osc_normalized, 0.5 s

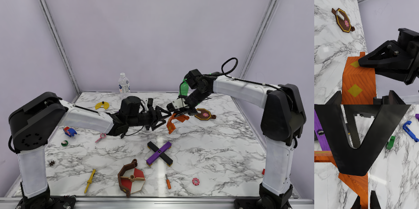R 350 -96 159, 4 57 -82, 86 39 32, 7. L 319 -45 168, 34 -90 -26, -18 -33 92, 63. Camera -174 1 659, 77 -1 -64, 0 -100 1

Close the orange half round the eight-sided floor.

[-0.002, -0.001, 0.002, -0.001, -0.003, 0.004, 1.00, 0.031, -0.066, -0.026, -0.002, 0.000, 0.000, -0.33]
